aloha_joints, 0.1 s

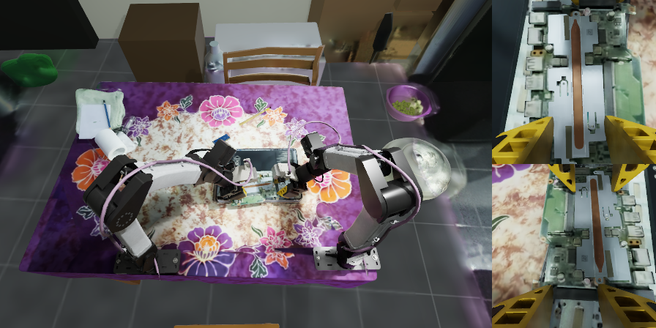R joints 17 97 46 -31 -46 -79, 233 -116 49, -12 72 -68, 99 16 0, 37. L joints -42 98 52 -15 22 35, 238 11 48, 7 -57 -82, -99 -13 0, 43. Camera -154 -2 896, 49 0 -87, -1 -100 -1
[-0.737, 1.719, 0.901, -0.265, 0.381, 0.609, 0.46, 0.291, 1.697, 0.806, -0.545, -0.810, -1.384, 0.39]

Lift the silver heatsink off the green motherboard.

[-0.733, 1.689, 0.940, -0.333, 0.383, 0.613, 0.38, 0.291, 1.697, 0.806, -0.545, -0.810, -1.384, 0.28]
